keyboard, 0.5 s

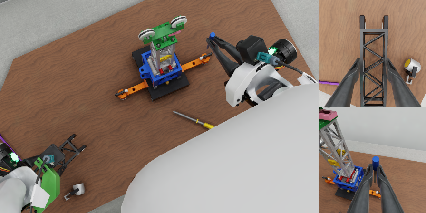R 93 610 218, -60 27 75, 78 1 62, 7. L -198 739 22, 30 85 43, 69 12 -71, 34. Camera 817, 0 99 17, 100 0 0

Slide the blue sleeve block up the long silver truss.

R> a16 r8 s19 e1 x7 L> d9 r6 w12 i12 e4 j8 x34
